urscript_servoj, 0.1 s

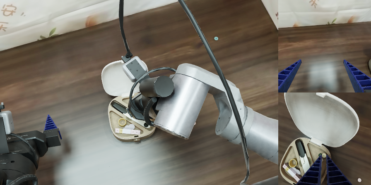R joints -36 -22 38 -98 -20 81 -60, 428 -64 57, 44 16 -88, 34 -94 0, 13. L joints 4 8 0 -120 14 53 95, 439 218 115, 81 -13 -57, -14 -99 2, 103. Camera 153 38 881, 34 -11 -94, -31 -95 0
servoj([-0.6323, -0.3796, 0.6587, -1.7070, -0.3535, 1.4067, -1.0388]) # right
rq_move(224) # right
servoj([0.0647, 0.1483, 0.0059, -2.0897, 0.2469, 0.9237, 1.6615]) # left
rq_move(0) # left

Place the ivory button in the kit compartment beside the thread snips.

servoj([-0.6181, -0.3967, 0.6525, -1.7471, -0.3557, 1.4271, -1.0306]) # right
rq_move(203) # right
